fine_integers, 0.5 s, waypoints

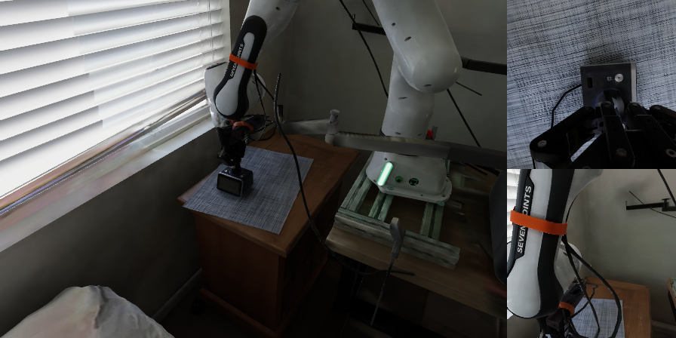R 455 127 82, -17 2 -99, 8 100 0, 12. Camera -48 865 685, 42 -71 -56, -86 -51 0
45549,12662,8173,-1124,-29700,-132,1179

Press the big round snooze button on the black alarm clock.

43021,12463,16721,-1119,-29596,-78,8188
